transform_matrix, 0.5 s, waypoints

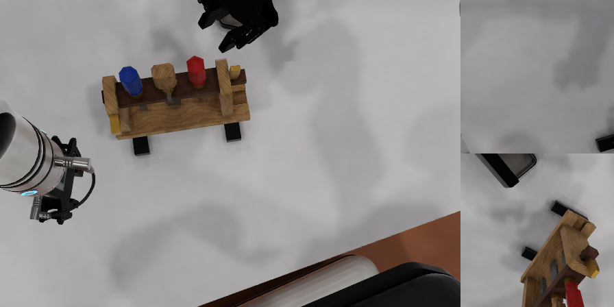R 396 -45 294, -12 48 -87, -97 -26 -1, 28. L 321 171 219, 0 0 -100, 86 -50 0, 29. Camera 163 46 923, 17 -7 -98, -41 -91 0
right matrix: 0.228 -0.966 -0.124 0.396 -0.838 -0.260 0.479 -0.045 -0.495 -0.006 -0.869 0.294; gripper: 0.028
left matrix: 0.503 0.865 -0.003 0.321 0.865 -0.503 0.004 0.171 0.001 -0.005 -1.000 0.219; gripper: 0.029

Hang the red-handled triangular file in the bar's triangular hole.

done
